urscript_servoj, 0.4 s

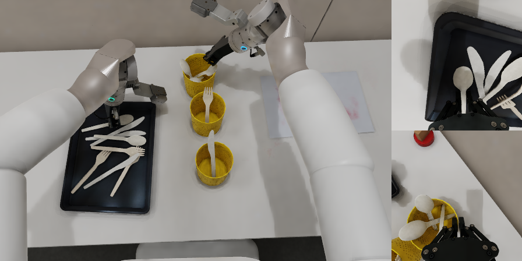R joints 81 -3 -100 -9 55 26 55, 670 -54 104, 27 47 -84, 85 -53 -2, 4. L joints -87 12 128 -46 -35 46 -62, 521 221 14, -7 26 -96, -96 -28 -1, 10. Camera 149 -10 852, 38 -1 -93, -3 -100 0
servoj([1.4172, -0.0463, -1.7442, -0.1599, 0.9620, 0.4486, 0.9678]) # right
rq_move(240) # right
servoj([-1.5115, 0.2149, 2.2417, -0.8068, -0.6158, 0.8047, -1.0831]) # left
rq_move(219) # left

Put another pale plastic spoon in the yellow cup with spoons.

rq_move(255) # right
servoj([-1.5477, 0.2288, 2.2433, -0.8486, -0.6132, 0.8195, -1.0973]) # left
rq_move(255) # left
